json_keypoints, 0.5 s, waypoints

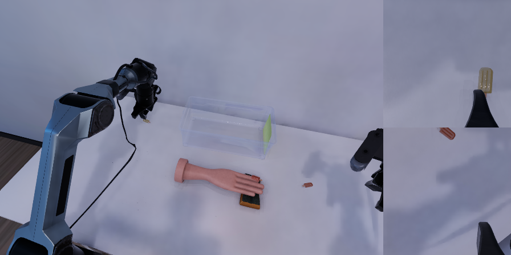R 330 -336 178, 33 -3 -94, 82 -48 31, 18. L 512 345 51, 13 19 -97, 99 -11 11, 41. Camera 2 5 603, 65 19 -74, 28 -96 0
{"right": {"points": [289.6, -331.7, 291.3, 313.8, -326.6, 172.3, 345.4, -345.1, 184.1]}, "left": {"points": [497.0, 321.7, 167.4, 542.1, 341.4, 53.8, 482.0, 348.2, 47.4]}}

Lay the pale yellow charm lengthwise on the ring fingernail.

{"right": {"points": [289.7, -331.7, 291.3, 313.5, -326.6, 172.1, 345.9, -345.4, 184.3]}, "left": {"points": [499.5, 319.1, 159.0, 541.5, 341.2, 44.5, 480.3, 347.7, 40.0]}}
